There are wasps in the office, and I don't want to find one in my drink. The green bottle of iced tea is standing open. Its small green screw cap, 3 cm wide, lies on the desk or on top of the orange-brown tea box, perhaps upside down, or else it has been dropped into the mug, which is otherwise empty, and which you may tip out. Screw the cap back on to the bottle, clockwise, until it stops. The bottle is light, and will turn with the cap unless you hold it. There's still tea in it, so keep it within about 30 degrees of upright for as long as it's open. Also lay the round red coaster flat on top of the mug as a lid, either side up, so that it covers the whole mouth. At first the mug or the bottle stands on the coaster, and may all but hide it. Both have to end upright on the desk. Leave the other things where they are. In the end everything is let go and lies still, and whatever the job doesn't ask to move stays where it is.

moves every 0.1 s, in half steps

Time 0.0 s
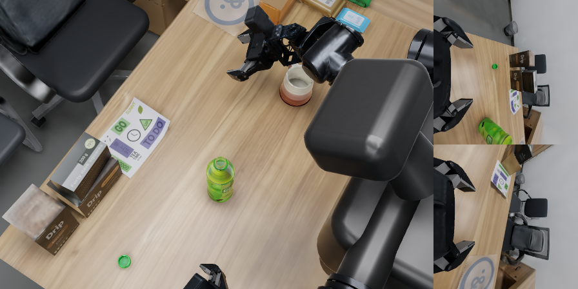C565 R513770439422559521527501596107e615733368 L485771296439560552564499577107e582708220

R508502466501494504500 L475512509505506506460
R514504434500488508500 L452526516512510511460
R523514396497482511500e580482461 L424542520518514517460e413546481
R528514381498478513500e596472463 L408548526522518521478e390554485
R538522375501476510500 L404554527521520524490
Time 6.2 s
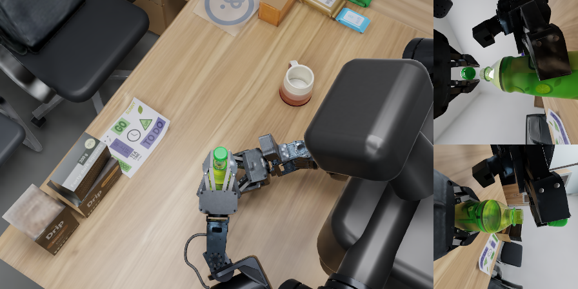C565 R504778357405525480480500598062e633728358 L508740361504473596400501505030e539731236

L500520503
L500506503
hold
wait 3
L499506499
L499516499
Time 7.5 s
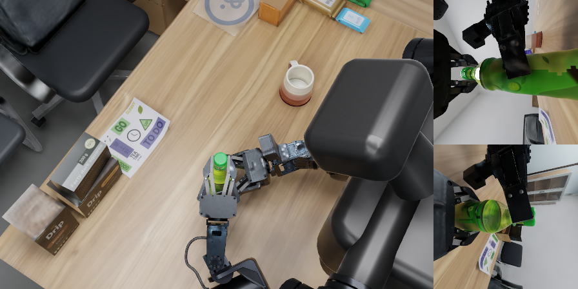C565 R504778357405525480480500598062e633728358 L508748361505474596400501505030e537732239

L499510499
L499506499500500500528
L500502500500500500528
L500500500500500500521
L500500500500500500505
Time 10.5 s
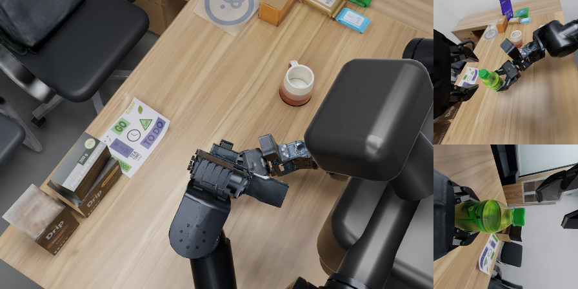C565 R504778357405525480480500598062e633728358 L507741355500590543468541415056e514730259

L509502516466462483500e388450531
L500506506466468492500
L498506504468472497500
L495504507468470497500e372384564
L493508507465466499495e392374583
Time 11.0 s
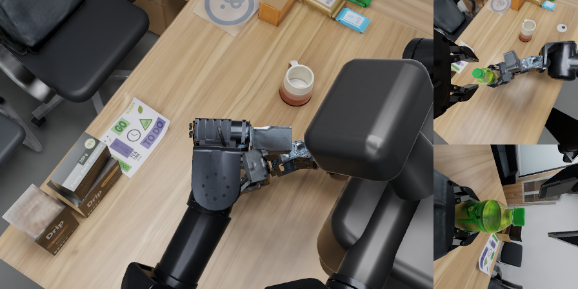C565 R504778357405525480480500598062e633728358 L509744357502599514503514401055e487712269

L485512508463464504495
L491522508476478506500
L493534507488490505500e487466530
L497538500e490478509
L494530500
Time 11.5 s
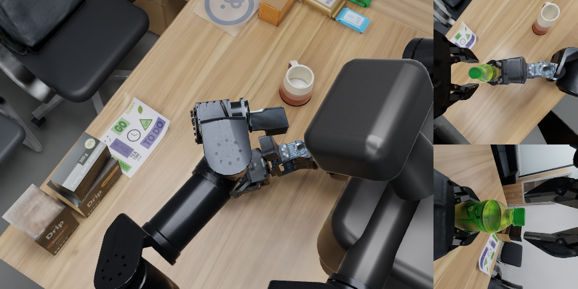C565 R504778357405525480480500598062e633728358 L508750358499600500517500401051e479698281

L499518499
L500508497e496494498
Le494492500
hold
hold
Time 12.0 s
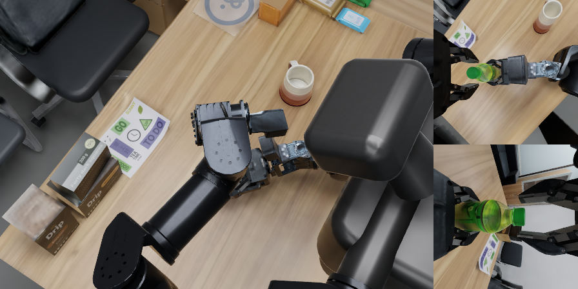C565 R504778357405525480480500598062e633728358 L507752358499600499517499401051e478698282

hold
hold
R500500500500500500507 L501502501501500499483
L503502503500500500483
L501500501500500500471e493484507
Re502498517 L501500501500500500479e493484507
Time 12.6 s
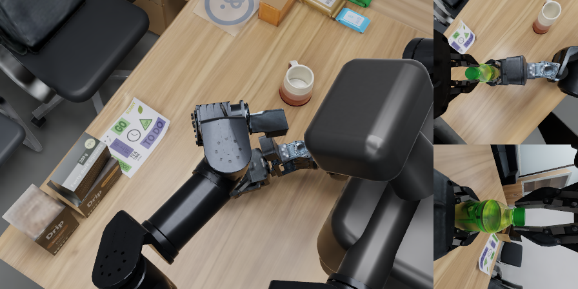C565 R504778357405525481480500598063e633728358 L508752358500600500517500401030e478697282

Re502498517 L497498500501502501487
L500500500500502500487
L500500500500500500487
L499500501500546500490
L499500501500592500490
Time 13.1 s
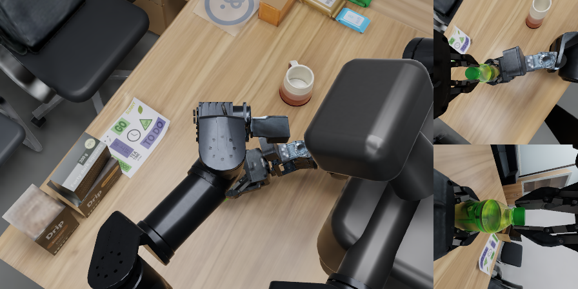C565 R504778357405525480480500598063e633728360 L509752358500600500495500400030e476694281

L492498500500608500490e466432492
Re501498526 L493498498500614500490e472426511
Re503498530 L493498498501618501490
R502502496 L494498500501622501490e496442549
L493498501499624501490e508450566
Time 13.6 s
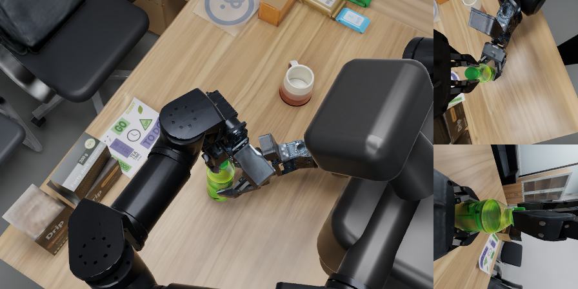C565 R504778357405525481480499598063e633728363 L509752358500600501417501444030e472681285

L493498501499628501490e520460579
R500500497500500500540 L494498500499584501523e515474556
R500500497500500500540e501498516 L496498498497538500524e510486529
R501500501500500500530e502498514 L499498501500508500518
R500500506500500500511 L500500500500500500505
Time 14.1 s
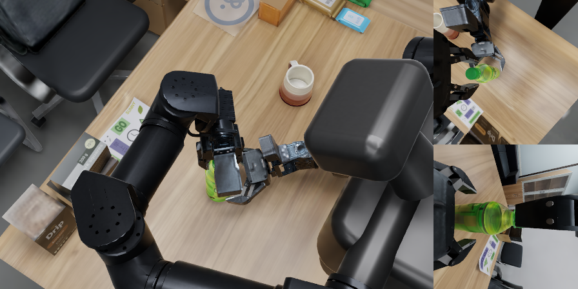C565 R504779356405525480479500598102e633728365 L508752358499600501401499487051e474676294

hold
hold
hold
hold
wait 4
R536494508 L497464500
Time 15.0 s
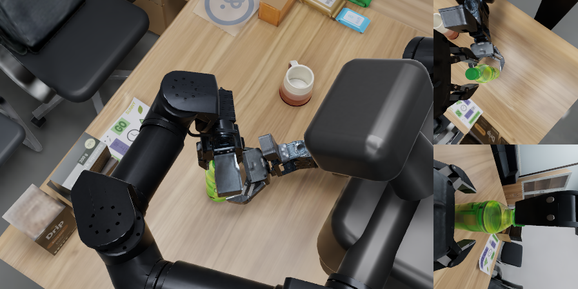C565 R505778357405525480479500598103e635726365 L508751358500600500401500487052e474675292

R571490514 L496426498
R596490538488510489500 L473430473
R599486556476522479500 L459452445
R588480580461536468500 L449472422
R576476593448548463500 L451480418
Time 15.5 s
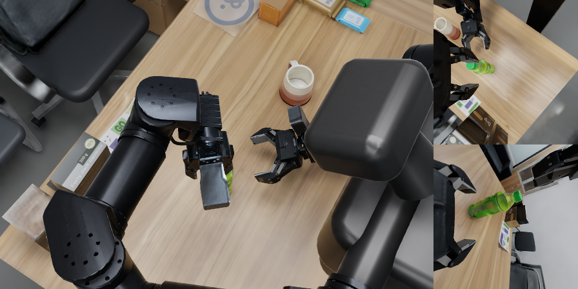C565 R525775371408538492502525597103e651716366 L501739346500600500401500487052e469668281

R567470599451552463500 L450484414
R565470600457552464500 L451484415
R562470600468544461500e507494472 L457486428e493504420
R560472602475538458500e484518488 L465488443e498506435
R555472606486528454500 L485494471
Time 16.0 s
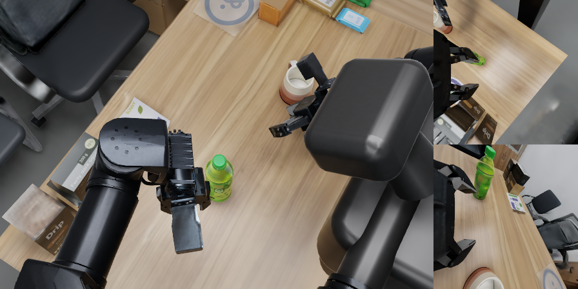C565 R543771394430571507553545572103e654712364 L491736328500600500401500486052e466667262

R551474610493518450500 L495498491
R548476613497508446500
R545478616497502443500
R547482616496498439500e460440695
R556486614495496435500e465386706
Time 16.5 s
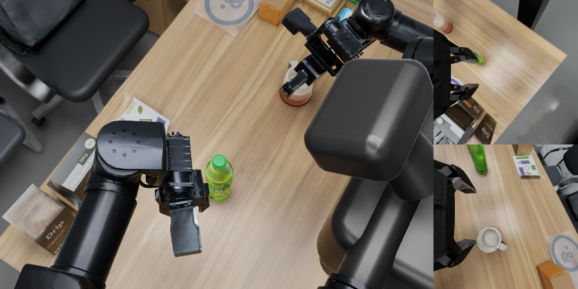C565 R556767417475597502573518566103e642712394 L490736327500600500401500486052e466667261

R550490598499496445500
R541494573500498455500
R521496538500498476500e475436562
R503496519502498493500e491462529
R501500504
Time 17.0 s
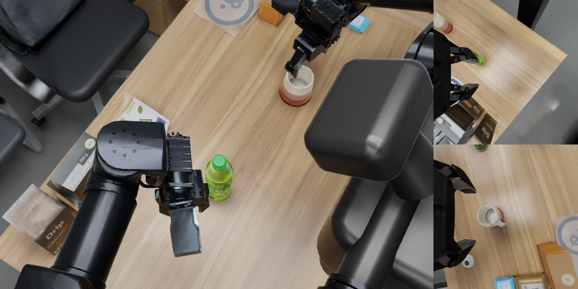C565 R563766429500600501574499567103e635694416 L490736327500600500401500487052e466667261

hold
hold
hold
R493532507
R487564512
R487580504e473532494
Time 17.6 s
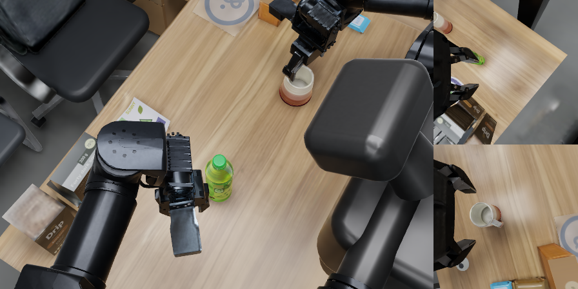C565 R562774431501600501574499567103e633698416 L490736327500600501401500487052e466667261

R489578499e476530492
R496562498
R496550493
R496526496500500500462
R497508494500500500462
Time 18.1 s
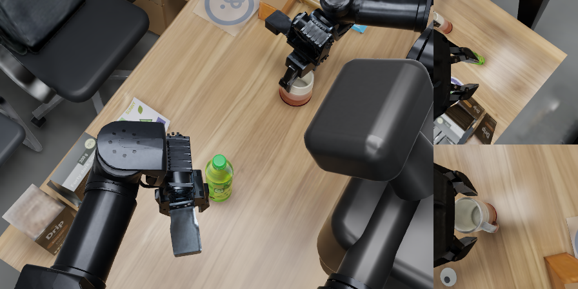C565 R561786431501600501574499567087e629703414 L490736327500600501401500487052e466667261

R497500497500500500470
R499502499500500500486
R499502499500500500486
R499502499500500500486
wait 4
R493486507
R486470515
R458474549
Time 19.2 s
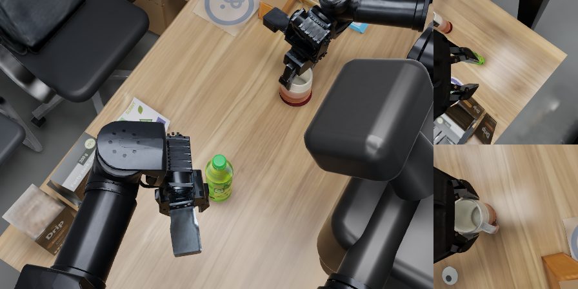C565 R559784433501600500574499567079e625703415 L490736327500600501401500487052e466667261

R433488578
R411492590
R403488590
R423494569
R439502546
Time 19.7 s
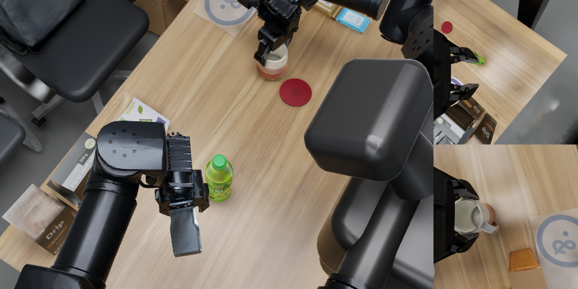C565 R544785452502600501574498567079e603703421 L490736327500600501401500487052e466667261

R468510524e458480513
R481510509e481482512
R498504510500500500526
R504502507500502500526
R504500504500500500521
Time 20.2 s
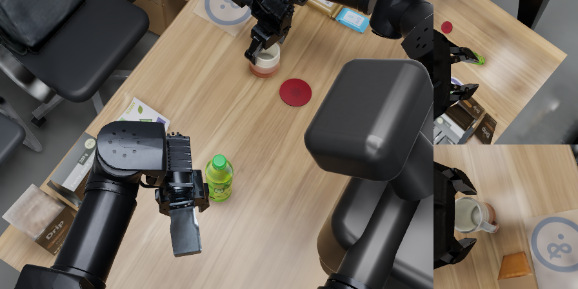C565 R540787453500600501574500567101e597701422 L490736327500600501401500487052e466667261

R503498503500500500506
hold
hold
hold
hold
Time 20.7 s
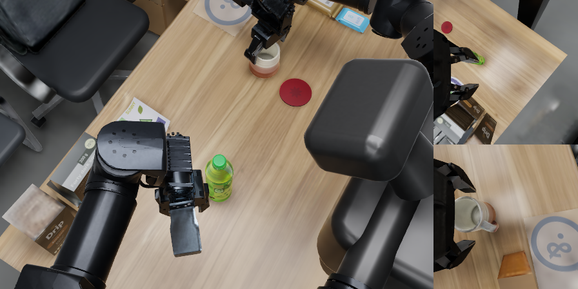C565 R540787454500600501574499567104e599701422 L490736327500600501401500487052e466667261

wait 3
R526502472
R550502445
R582512418
R597514405
R593516412
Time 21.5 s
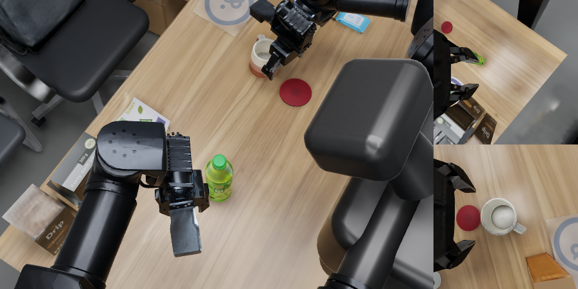C565 R553787438499600501575500567104e619701419 L490736327500600501401500487052e466667261

R581514425
R546508456
R521506481
R502502496
hold
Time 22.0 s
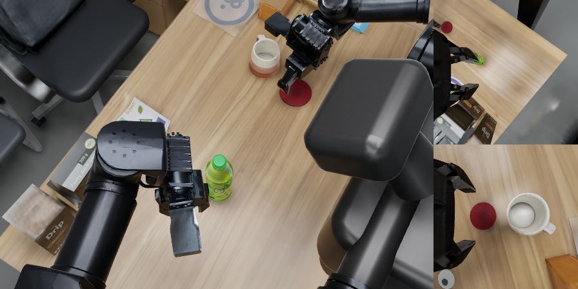C565 R561788431501600501574499567104e628699417 L490736327500600501401500487052e466667261

hold
R499528496
R500558494
R501568489
R498562489
R496544493
